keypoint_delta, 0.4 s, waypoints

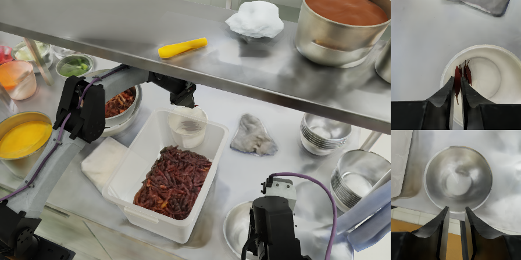R 149 665 245, 11 68 72, 99 0 -16, 21. L -11 742 713, 76 65 5, -1 8 -100, 9. Camera 872, 0 78 63, 100 0 0

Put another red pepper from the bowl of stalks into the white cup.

R500500500495500501504500499 L496532490483517481483519511
